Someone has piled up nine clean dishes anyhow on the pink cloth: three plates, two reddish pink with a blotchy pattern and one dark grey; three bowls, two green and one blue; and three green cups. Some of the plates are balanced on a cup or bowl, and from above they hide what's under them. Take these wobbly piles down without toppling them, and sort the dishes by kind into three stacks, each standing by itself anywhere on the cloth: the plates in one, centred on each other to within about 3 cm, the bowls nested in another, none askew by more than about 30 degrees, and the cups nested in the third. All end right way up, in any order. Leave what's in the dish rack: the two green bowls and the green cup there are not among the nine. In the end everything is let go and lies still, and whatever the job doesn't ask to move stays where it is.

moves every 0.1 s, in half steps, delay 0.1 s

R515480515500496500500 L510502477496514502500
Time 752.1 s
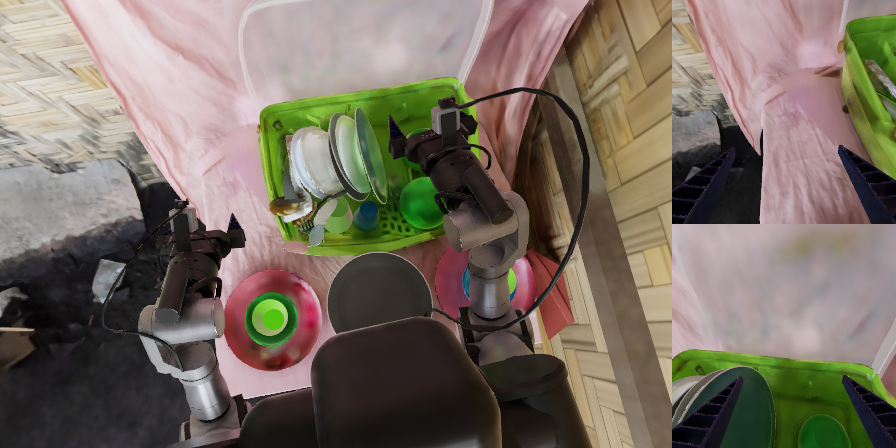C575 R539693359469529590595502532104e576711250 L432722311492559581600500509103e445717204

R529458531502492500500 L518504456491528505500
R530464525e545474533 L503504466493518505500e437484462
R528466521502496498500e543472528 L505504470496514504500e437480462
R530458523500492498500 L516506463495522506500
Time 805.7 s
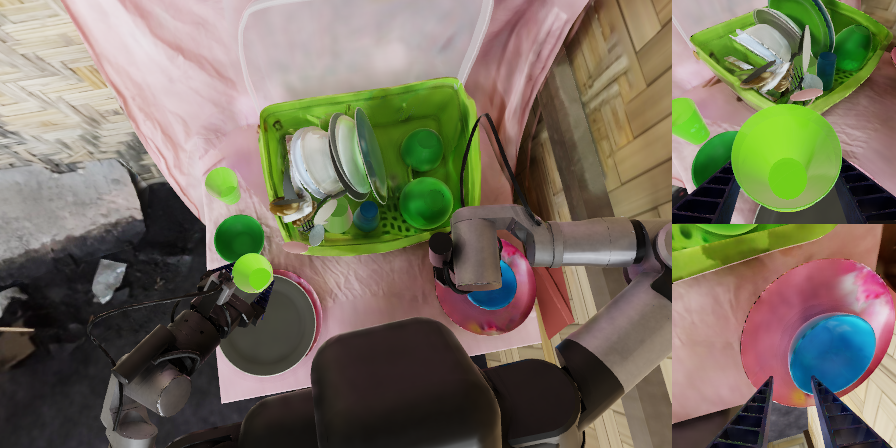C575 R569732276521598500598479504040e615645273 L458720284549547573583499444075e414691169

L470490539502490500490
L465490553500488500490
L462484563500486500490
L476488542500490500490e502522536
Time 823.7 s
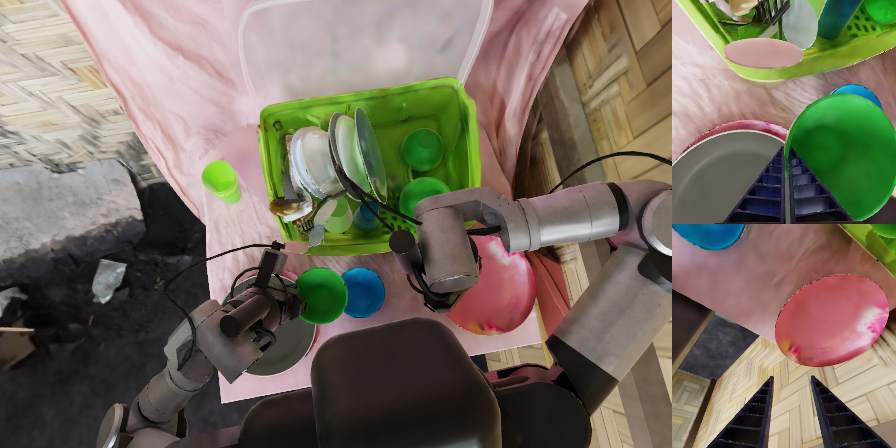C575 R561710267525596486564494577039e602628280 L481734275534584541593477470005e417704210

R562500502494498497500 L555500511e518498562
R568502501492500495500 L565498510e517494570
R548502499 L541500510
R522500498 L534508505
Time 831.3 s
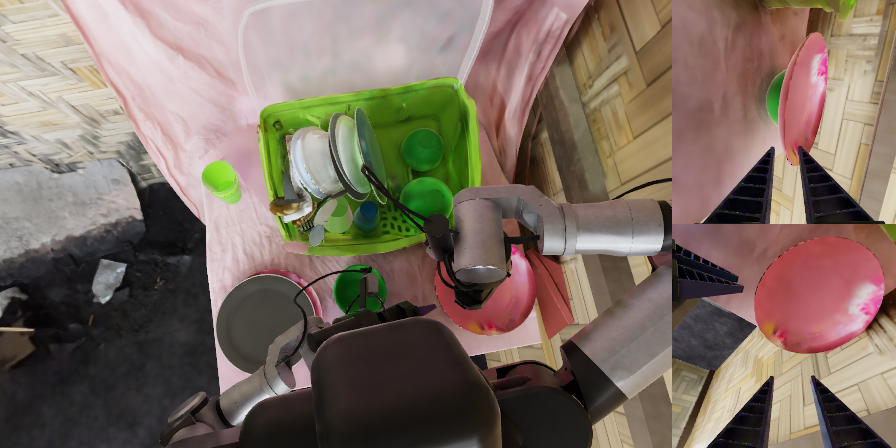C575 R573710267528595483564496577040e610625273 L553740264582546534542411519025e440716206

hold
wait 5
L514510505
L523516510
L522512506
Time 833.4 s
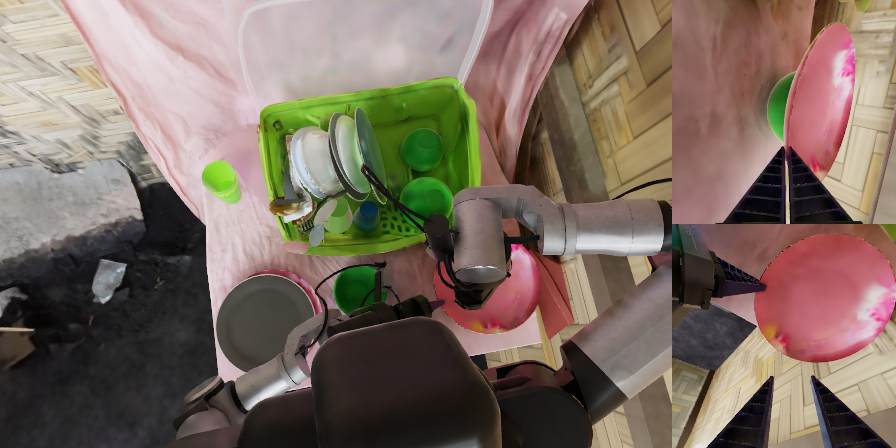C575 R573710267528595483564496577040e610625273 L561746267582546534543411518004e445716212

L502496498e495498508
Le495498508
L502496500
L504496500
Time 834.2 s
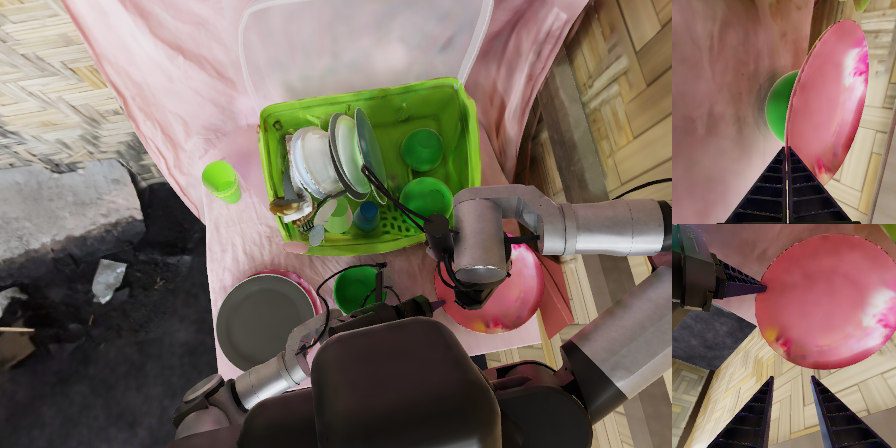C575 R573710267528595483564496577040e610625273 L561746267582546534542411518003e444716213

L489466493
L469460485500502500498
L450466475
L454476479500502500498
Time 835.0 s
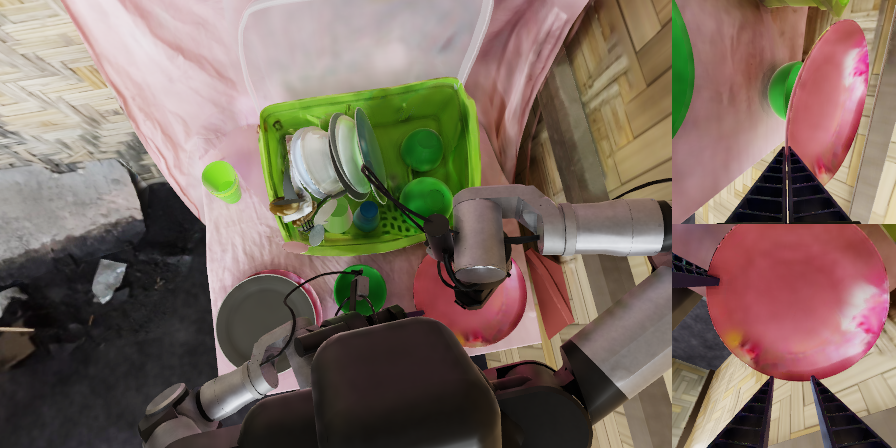C575 R573710267528595483564496577040e610624272 L544736260583546531543411518003e427710209

Re496488496 L455490490502502500498
Re496486496 L441488486500504500498
L429490487
L454490494502502500498
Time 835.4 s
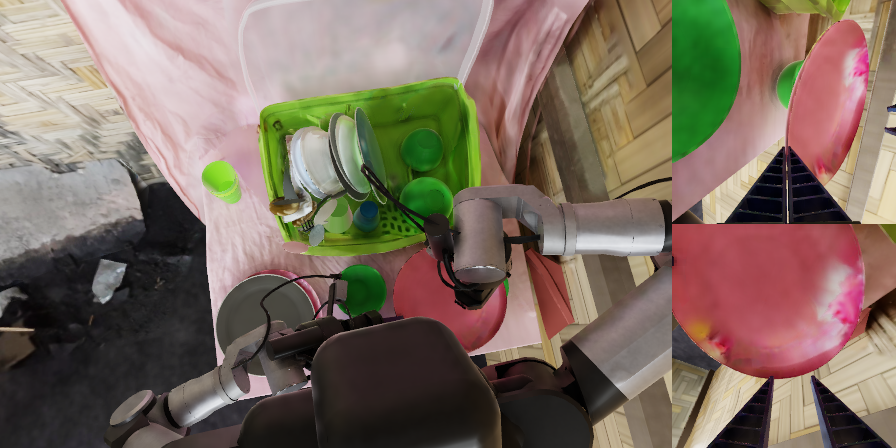C575 R573710267528595483564496577040e609623272 L532734257583546530543411517003e415703207

L453492491
L439490488502504500498
L429492489
L454496494e463454492
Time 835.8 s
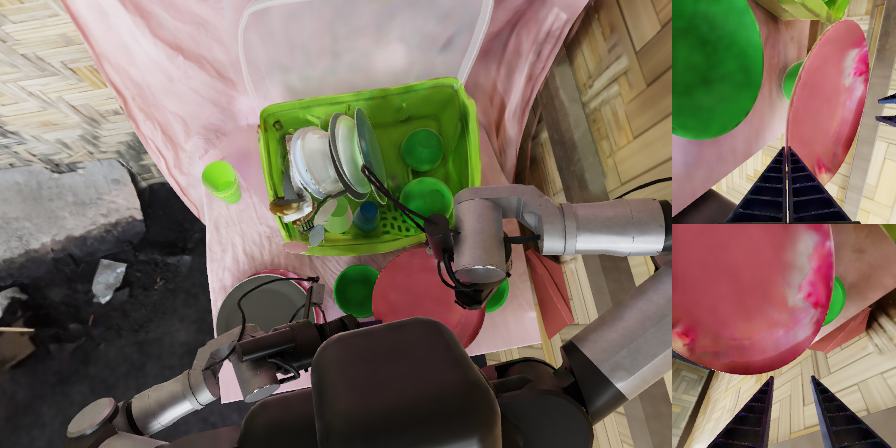C575 R573710267528595483564496577040e609623272 L521732255584546529543411515003e404691206

L455496492500504500498
L439494490
L424498493502502502498e451400509
L450500493
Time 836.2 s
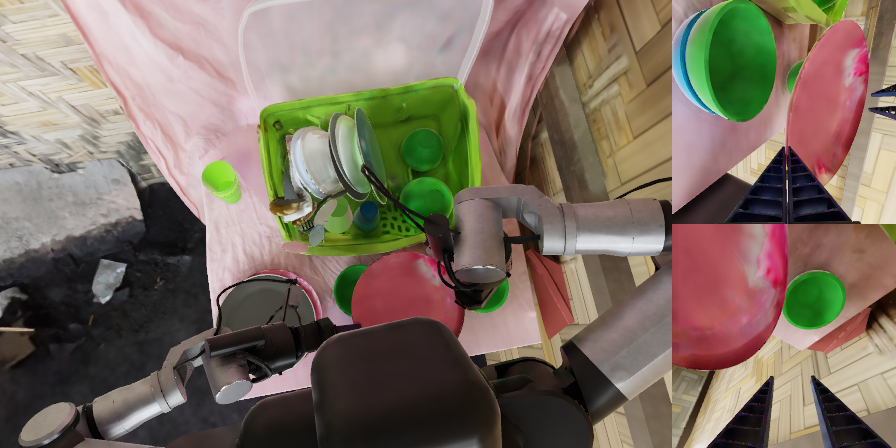C575 R573710267528595483564496577040e609623272 L509731253585545527543411514003e395677206

L450502495500502502498
L439498490
L418500494498502504498e486458438
L438500494e493474449
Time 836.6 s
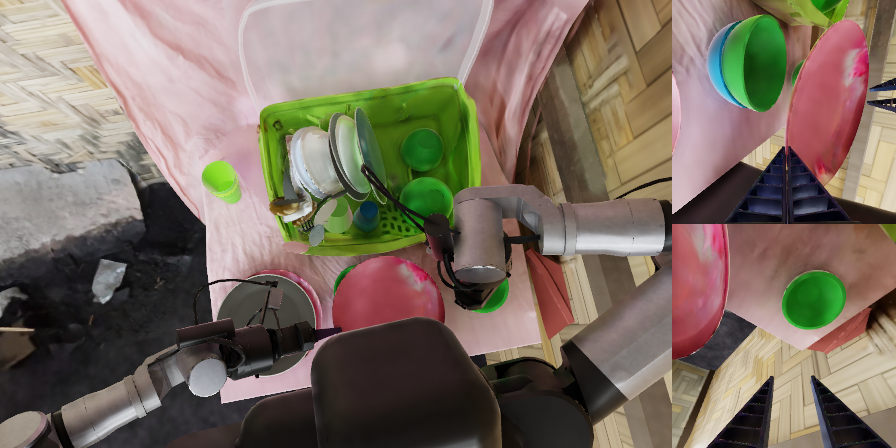C575 R573710267528595483564496577040e609623273 L498730251585546525544411513003e391667202

R498514502502498498500 L444502499
R496528502504498496500 L436502492498502502498
R498534498504500496500e480504520 L422506494
R500524498 L448504495
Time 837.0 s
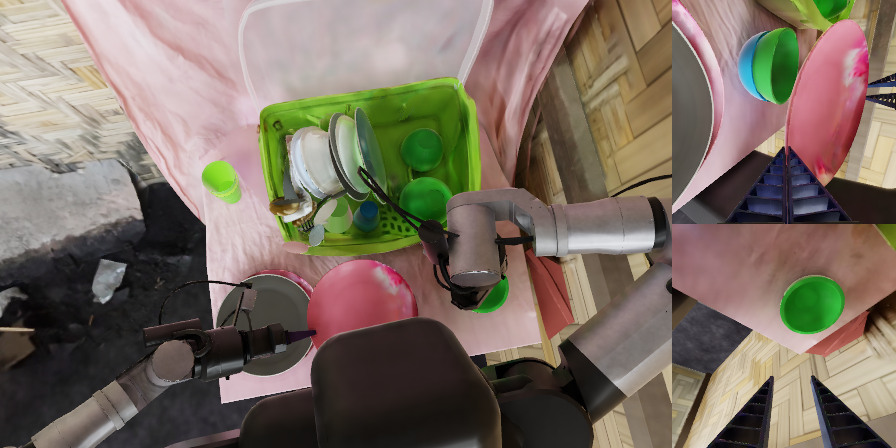C575 R572714268529595485563493577040e607624275 L486730250585547524545412514003e390662194

R502526498504498496500 L448508497498502502498
R500536500507498495500 L438508496
R501544494505498494500 L424512501498502504498
R501530494 L448508497
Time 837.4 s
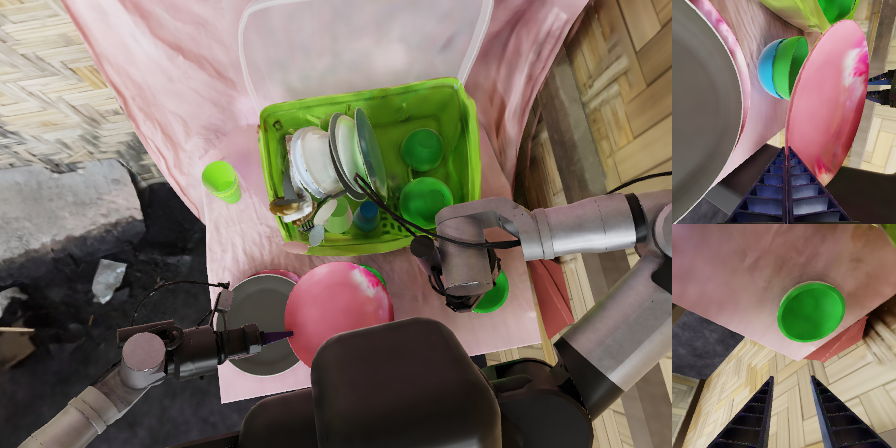C575 R572721268531594490562487577040e604626278 L474731250585548522546412514003e390658190

R503530492502500496500 L448510501
R502540496504500496500e490540521 L438512500498502502498
R503548490502498496500e490550521 L425518503
R501532492 L449512503e503508494
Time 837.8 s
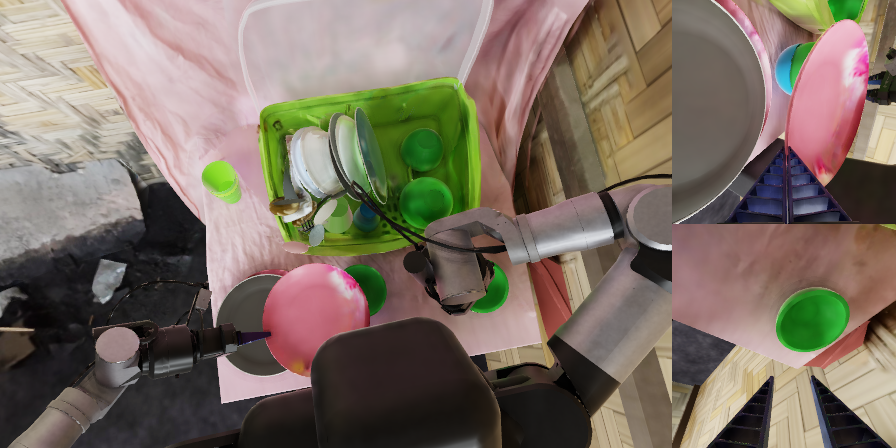C575 R572729268534594493562484577040e601631282 L462733250585549521547413514003e390657189

R501530492502498498500 L450514501498502502498
R503542494504498498500 L440514502
R503546488502498500500 L431518505
R503532490e504540504 L451512505500502500498
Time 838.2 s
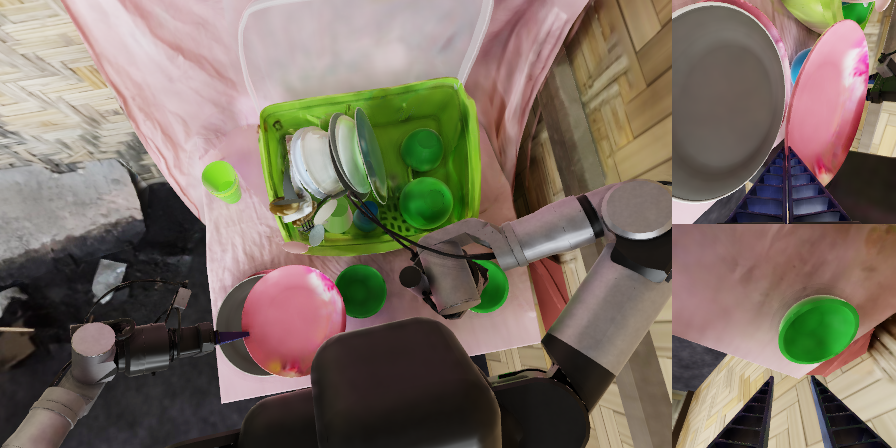C575 R572736267534594496561481577040e599638284 L451737250585550519548413514003e390659190

R503526492502500500500e506542503 L459510504
R501526494504498500500 L464508502
R501524494 L466510501
R503520494502498498500 L472508501500502500498
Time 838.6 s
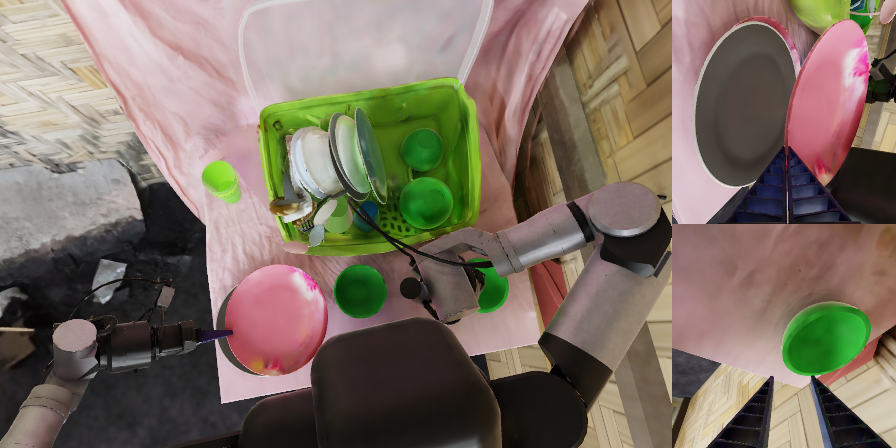C575 R572741266534594498560480578040e599644285 L443738251585550519548413514003e391662191

R500516496 L478506500
R502512496502500500500e506526497 L482504500
R502510498e511524495 L486504499
R500510496 L488504499
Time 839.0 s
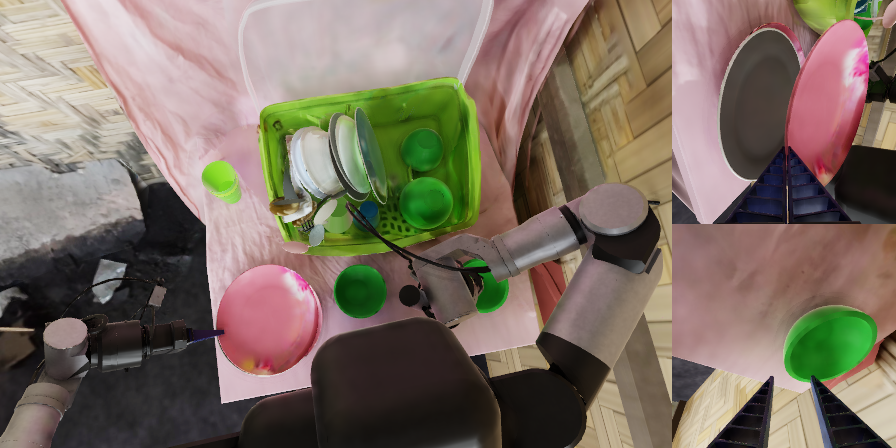C575 R573744266534594500559479578040e599647285 L439740251585550518548413513003e391663192

R500508498 L490502499498502500498
R500508498502500500500 L488502499
R500510498 L488502501
R500506496 L494502499
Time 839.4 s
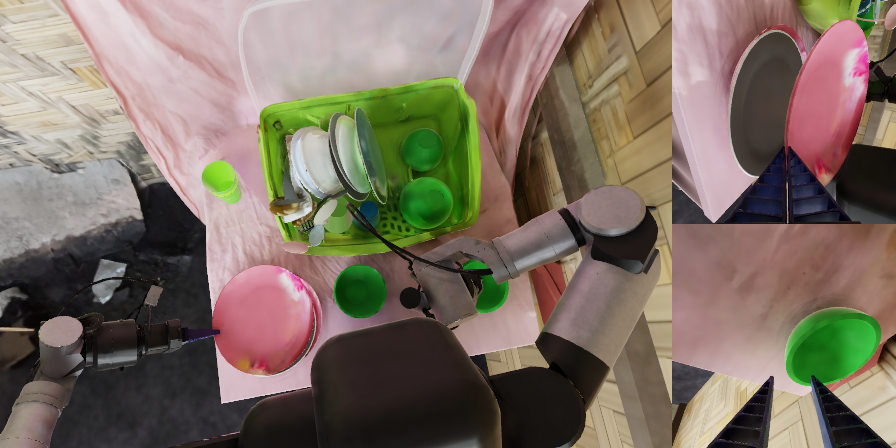C575 R572745266533594501559478577040e599649285 L437740251585550517548414514003e391664193

hold
hold
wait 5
L498510496499500514498
L497518494499502528498
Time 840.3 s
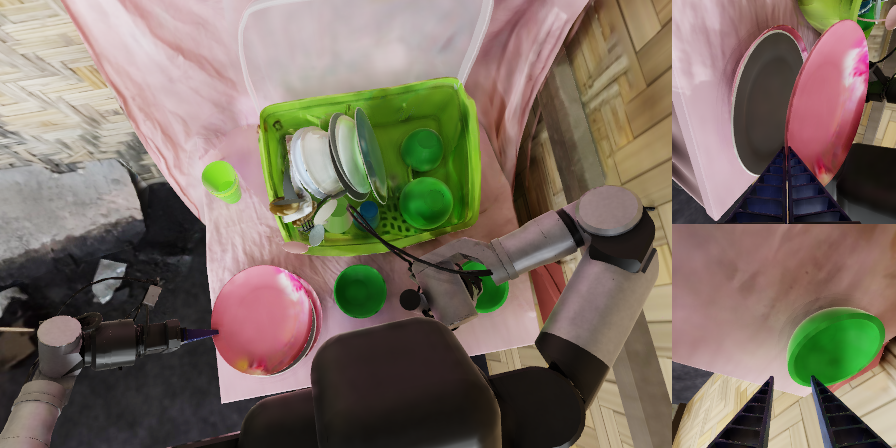C575 R572746265533594501559478577040e599650285 L437741251583553517552415514003e391662193

L499518492499502532498
L501518494497502530498
L503518494498502520498
L502516496499500508498
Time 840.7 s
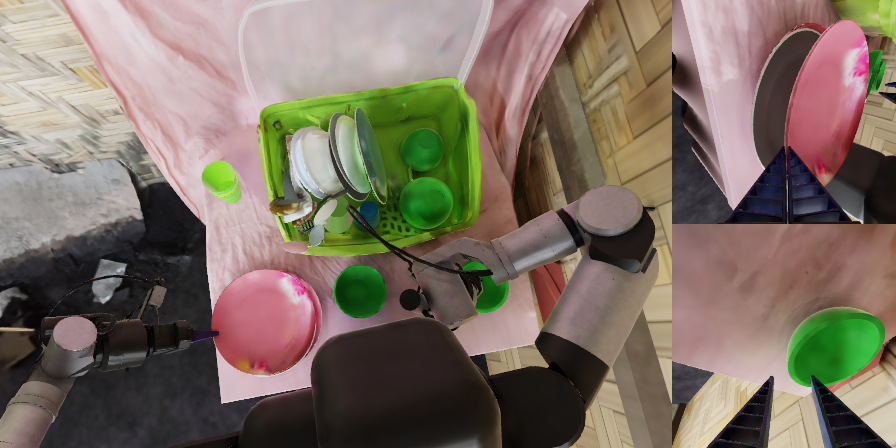C575 R573746265534594501559478577040e599650285 L436745250571569515568428514003e390655192

L500514500500500504498
L500512502
L500512502500500504498
L500514502499498506498
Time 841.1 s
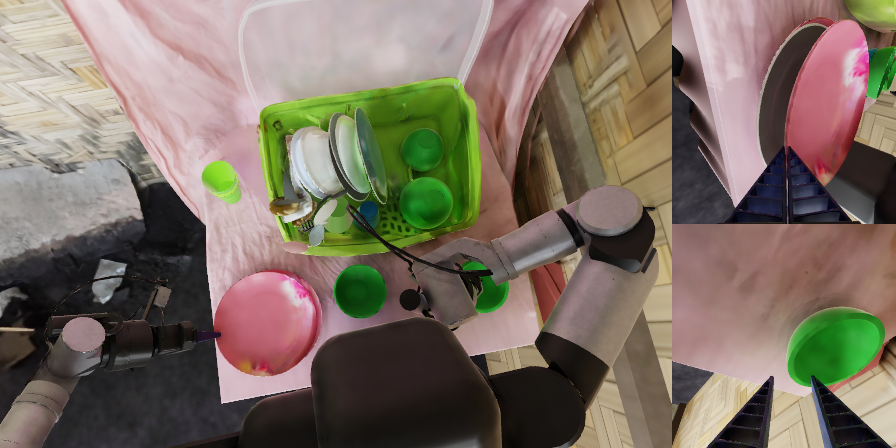C575 R573746265534594501559478577040e599650285 L436748249569571515570430514003e390655192

L502512502
L500506500
hold
hold
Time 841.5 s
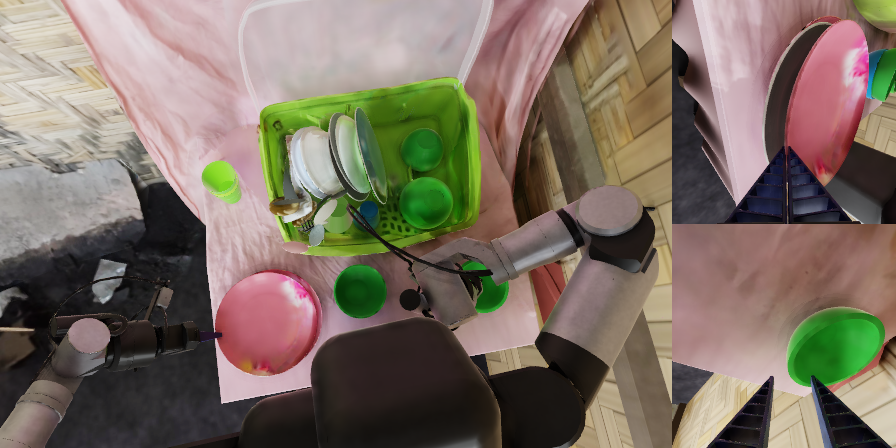C575 R573746265534594501559478577040e599650285 L436750249568572515571431515003e390655192

hold
hold
L500500502502500502514
L500500502502500502513
L484494494500500500510
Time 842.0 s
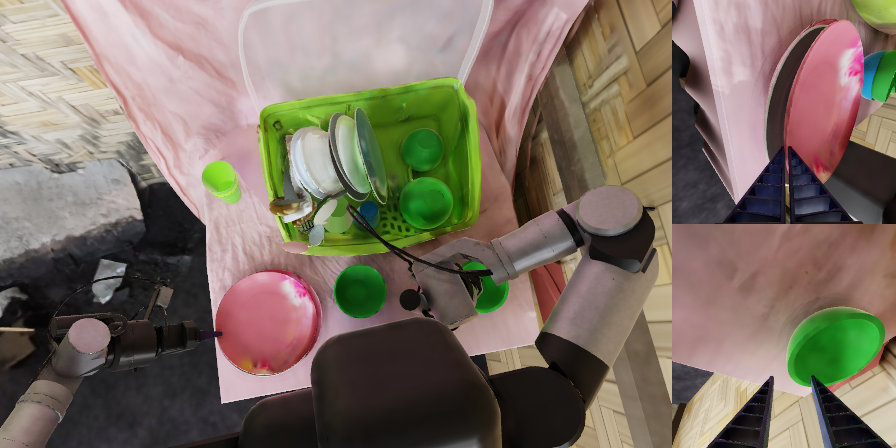C575 R573746265534594501559478577040e599650285 L436750250567572516571431514014e390655192

L469488493
L459482492
L461478490
L473470493
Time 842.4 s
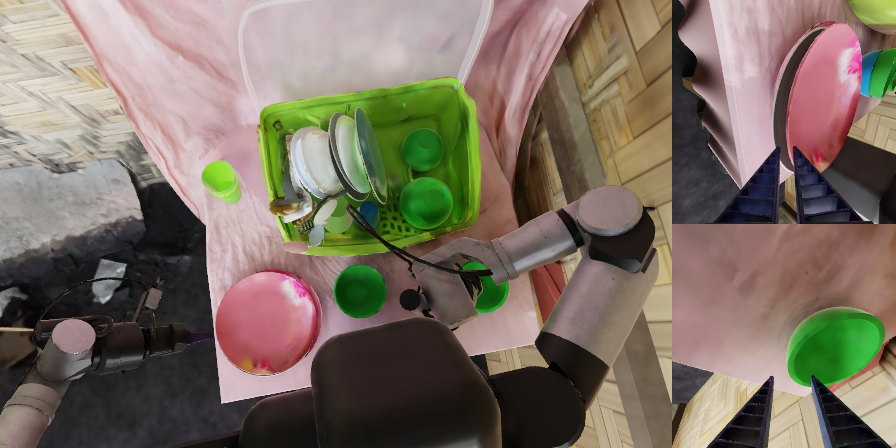C575 R573746265534594501559478577040e599650285 L430746248568572516571431514015e389651192

L484464496
L494476497
L500494496
L502500496
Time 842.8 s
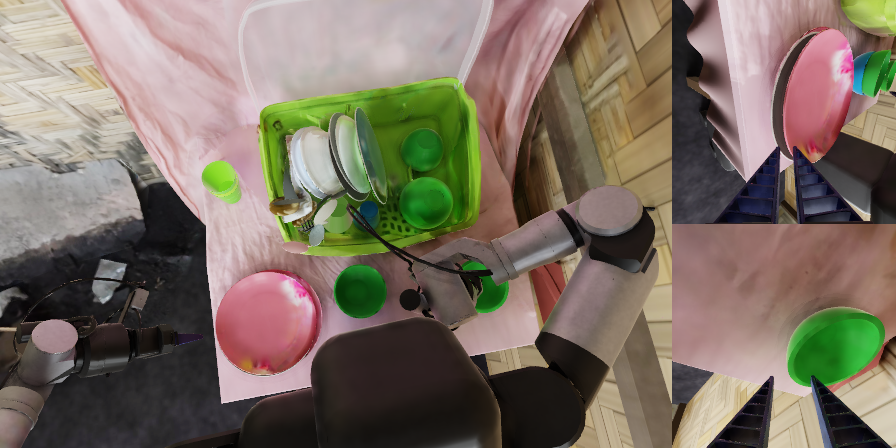C575 R573746265534594501559478577040e599650285 L427741248567572516571431514015e389646192

hold
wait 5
R508516503
R514530505
R514524499
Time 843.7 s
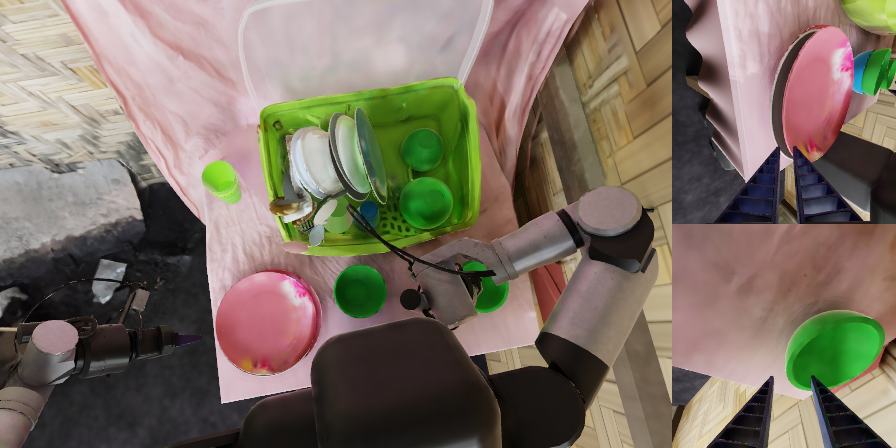C575 R574749266533594501559478578040e600651285 L428741248567572516571431514015e389646192

R510518499
R508520499502500500500e513528489
R508520499e513530489
R506516497
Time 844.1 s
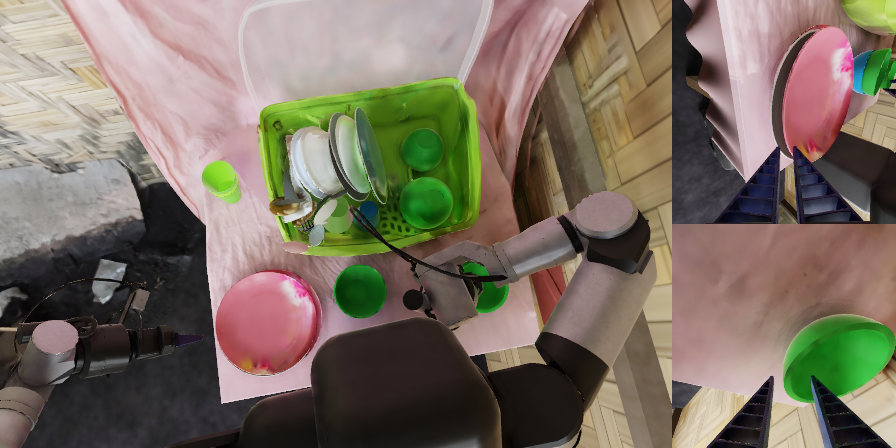C575 R575753266534594502559477577040e601654283 L428741248567572516571431514015e389646192

R506514501
R506514499
R506514499
R504510498
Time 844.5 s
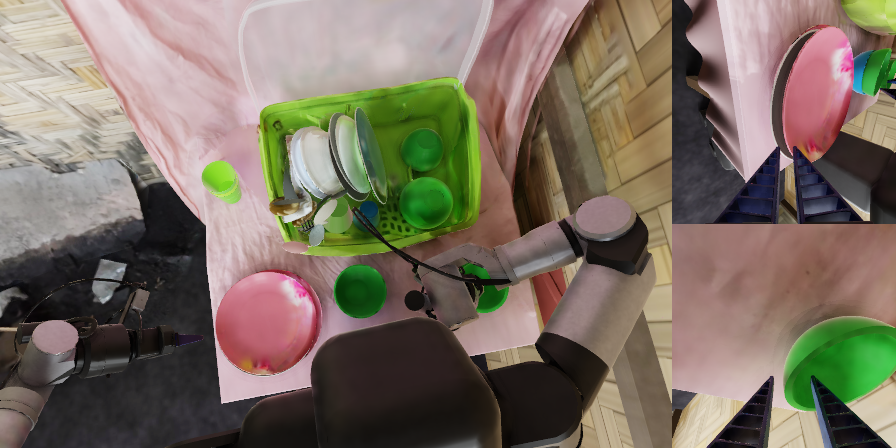C575 R576755267534594502559477577040e603657282 L428741248567572516571431514015e389646192

R502506498498500500460e507514493
R502504498498500500460e507514493
R500502500500500500474
R502500502500500500490
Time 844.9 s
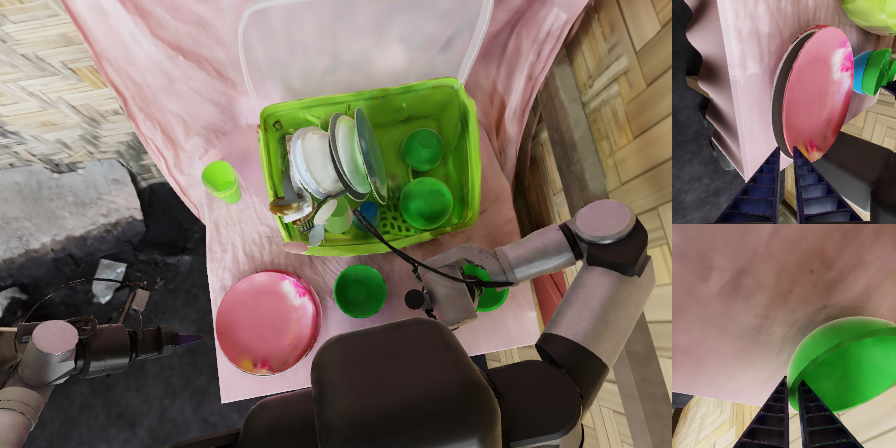C575 R577756266534594501559478577011e603659281 L428741248567572516571431514015e389646192

R500500500500500500490
R500500500500500500490
hold
R498484500 L494488503500500500540
R494470499 L487478507500500500540
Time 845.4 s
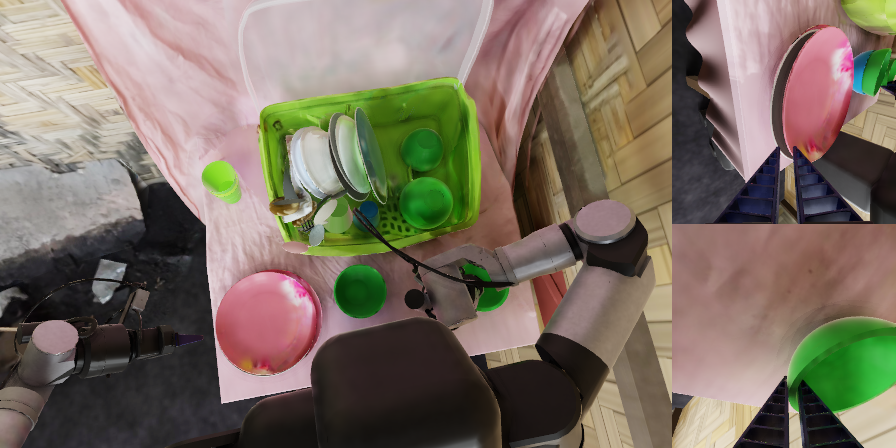C575 R577755266534594501559478577011e602658282 L427740248567572516571431515028e389645192

R470462501 L479470510500502502540
R448460501502498500490 L477466510500502502540
R458476502 L485478509500500500540
R458476502 L485480507500500500529
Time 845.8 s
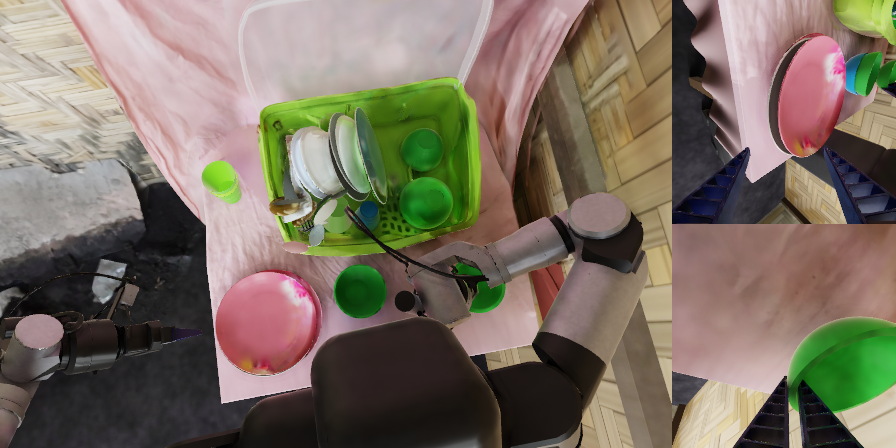C575 R570749266534594502559478578011e597657285 L424735250567573515571431514091e390641194

R448466499500502500490 L483474506500500500513
R433462504e433476532 L479468512
R435462504e427470529 L487484505
R438460502502494500490 L494496501
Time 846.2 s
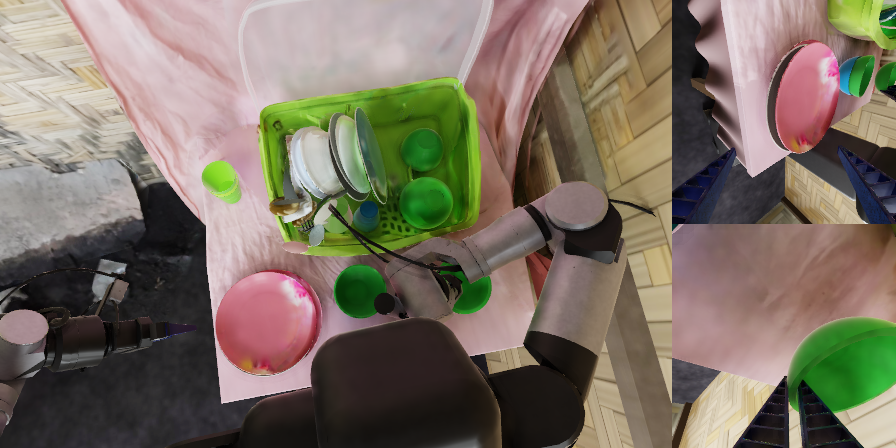C575 R559742264534594500560478577011e586655290 L421730251567573516571431514103e390639194

R436460502502492500490
R434462500502488500490
R434462500502486502490e418456512
R436462498502484502490e419446506
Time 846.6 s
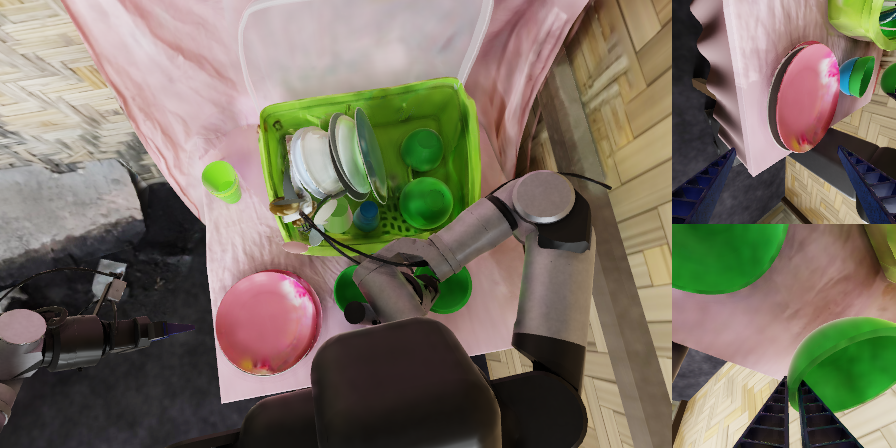C575 R546734263534594503554479582011e572650293 L420730251567573515572432514103e390639194

R433470504504488500490
R428480499502492500490
R428484501502494500490
R428494499e425476487
